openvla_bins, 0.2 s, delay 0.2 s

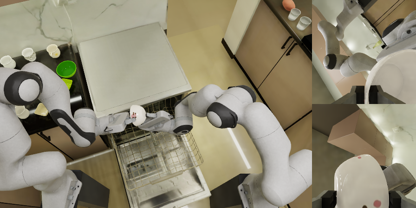R -65 70 1200, -76 -28 -59, -65 36 67, 61. L -108 73 1127, 97 -22 -10, 4 -24 97, 5. Camera 1207, -1 -45 -89

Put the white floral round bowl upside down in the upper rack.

128 128 128 129 128 128 180 128 128 128 128 128 128 129
